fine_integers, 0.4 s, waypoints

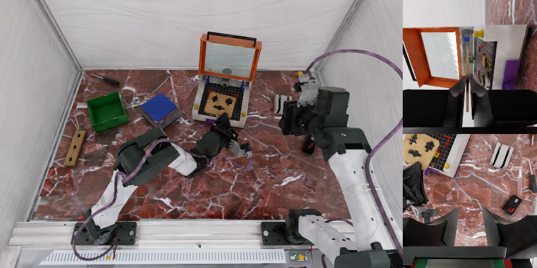R 297 -279 230, 77 15 -62, 18 -98 -1, 43. L 394 -100 111, 81 -58 -5, -4 4 -100, 5. Camera -120 2 857, 51 -1 -86, 0 -100 1
29724,-27917,22975,-27374,-2505,-13310,4318,39404,-9986,11053,-8607,17059,-16072,515

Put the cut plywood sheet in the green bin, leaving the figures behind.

29726,-27916,22984,-27385,-2496,-13302,4364,40451,4261,16480,-12166,17157,-13550,0
